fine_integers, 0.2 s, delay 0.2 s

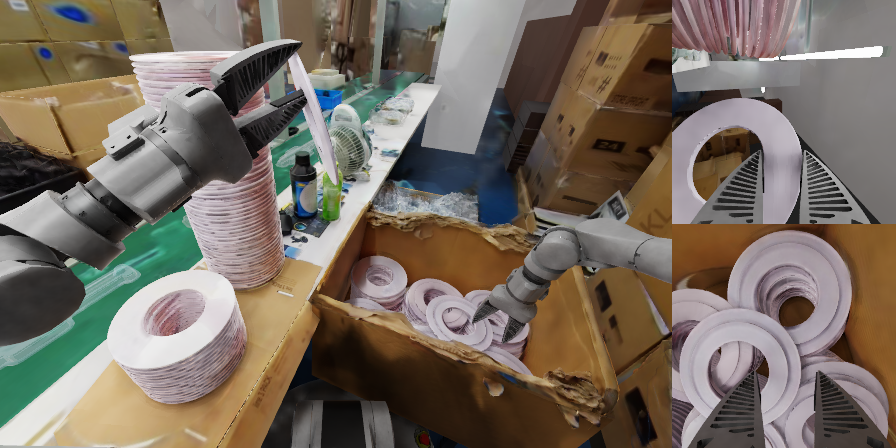R 342 -431 -161, 6 7 -100, -65 -75 -9, 75. L 271 78 493, 70 -62 35, -34 15 93, 50. Base. Camera -113 25 543, 81 -1 -59, 0 -100 2
34239,-43113,-16056,-28659,10730,-440,7524,27108,7795,49287,11710,4522,8388,5048,0,0,0

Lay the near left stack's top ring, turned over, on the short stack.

34208,-43172,-16071,-28658,10728,-440,7600,24948,6559,51173,11732,3262,8862,3944,0,0,-2
